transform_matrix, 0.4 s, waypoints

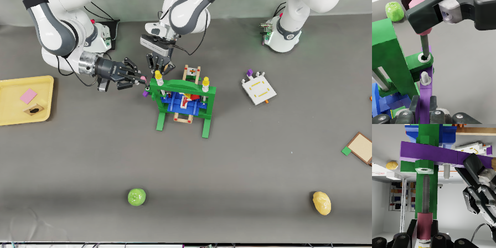R 386 -156 310, 17 95 -26, -99 17 -1, 17. L 333 -122 224, 60 -35 -72, -51 -86 -1, 13. Camera 827 39 1061, -32 -4 -95, 0 100 -4
right matrix: -0.035 -0.985 0.169 0.386 -0.259 0.172 0.951 -0.156 -0.965 -0.011 -0.261 0.310; gripper: 0.017
left matrix: 0.619 -0.509 0.598 0.333 -0.372 -0.861 -0.347 -0.122 0.691 -0.007 -0.722 0.224; gripper: 0.013

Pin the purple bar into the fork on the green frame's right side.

right matrix: -0.042 -0.985 0.170 0.389 -0.252 0.175 0.952 -0.154 -0.967 -0.003 -0.255 0.294; gripper: 0.000
left matrix: 0.619 -0.509 0.598 0.333 -0.373 -0.861 -0.346 -0.122 0.691 -0.008 -0.723 0.224; gripper: 0.000
